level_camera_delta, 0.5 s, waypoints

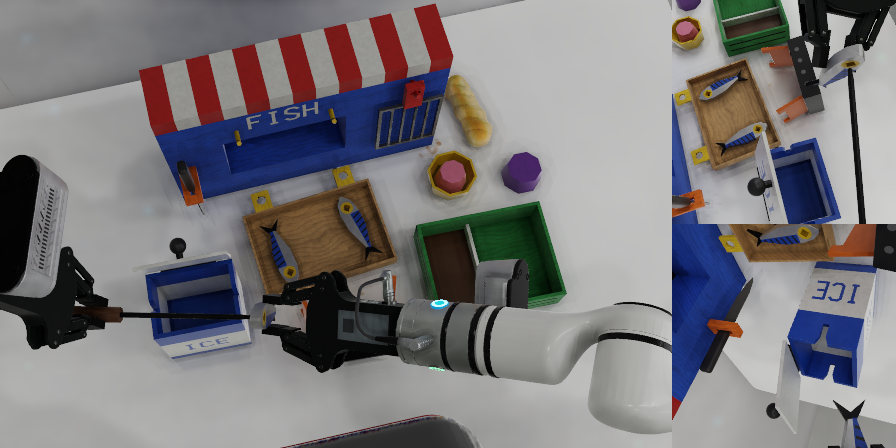R -54 813 190, -85 47 21, -3 36 -93, 22. L -226 803 191, 38 93 -1, -5 1 -100, 14. Camera 1032, 0 95 33, 100 0 0

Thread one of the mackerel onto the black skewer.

R486501501500500500489 L500500500500500500486
